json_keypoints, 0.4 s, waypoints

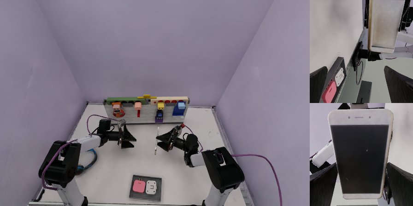R 335 -62 165, 43 90 -1, 0 -2 -100, 72. L 333 91 136, 11 -97 -23, -4 -24 97, 87. Camera -46 -24 880, 69 -1 -72, 1 -100 3
{"right": {"points": [283.6, -170.1, 166.5, 335.3, -61.2, 211.1, 335.5, -62.6, 118.8]}, "left": {"points": [319.4, 207.0, 163.3, 330.8, 78.3, 187.5, 335.6, 103.8, 83.5]}}

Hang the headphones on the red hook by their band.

{"right": {"points": [284.1, -187.9, 177.9, 376.5, -109.2, 196.7, 373.6, -110.5, 145.1]}, "left": {"points": [296.0, 265.5, 194.2, 285.1, 138.5, 162.2, 303.7, 203.1, 78.7]}}
